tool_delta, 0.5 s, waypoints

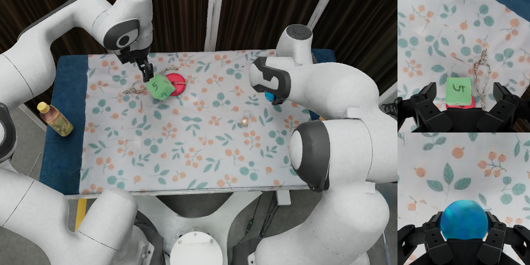R 288 1006 569, 2 100 -2, 7 -3 -100, 60. L -190 925 613, -12 99 -7, -57 -1 82, 85. Camera 1121, 1 92 38, 100 -2 0

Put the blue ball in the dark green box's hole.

R669535497503498499460 L443489522502502499500
